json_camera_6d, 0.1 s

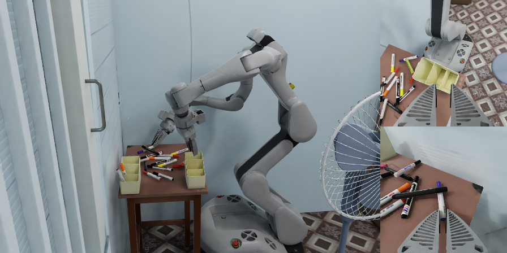R -223 110 2153, -56 82 -15, -61 -28 74, 14. L 13 114 1632, 19 71 67, 49 52 -69, 33. Camera 870, 0 -94 -34
{"right": {"position": [-0.223, 0.110, 2.153], "rotation": [-0.566, -0.502, -0.654, -0.608, -0.281, 0.742], "gripper": 0.014}, "left": {"position": [0.013, 0.114, 1.632], "rotation": [0.849, -0.463, 0.253, 0.493, 0.524, -0.695], "gripper": 0.033}}

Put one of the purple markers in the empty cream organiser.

{"right": {"position": [-0.217, 0.087, 2.154], "rotation": [-0.637, -0.392, -0.664, -0.603, -0.283, 0.745], "gripper": 0.000}, "left": {"position": [0.013, 0.114, 1.632], "rotation": [0.849, -0.463, 0.253, 0.493, 0.524, -0.695], "gripper": 0.034}}
